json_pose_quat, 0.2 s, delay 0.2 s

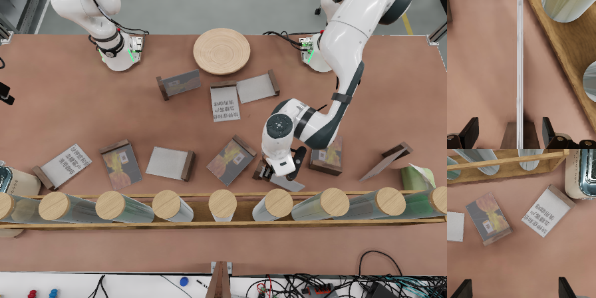R 539 -576 500, -3 0 -100, -7 -100 1, 89. L 611 207 120, 7 13 -99, 90 -44 1, 71. Camera 874 19 1046, -35 0 -94, -1 100 0
{"right": {"position": [0.539, -0.576, 0.500], "rotation": [0.003, 0.999, -0.034, -0.013], "gripper": 0.089}, "left": {"position": [0.611, 0.207, 0.120], "rotation": [0.035, -0.846, -0.529, -0.063], "gripper": 0.071}}

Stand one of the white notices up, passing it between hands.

{"left": {"position": [0.619, 0.207, 0.110], "rotation": [0.038, -0.845, -0.530, -0.059], "gripper": 0.031}}
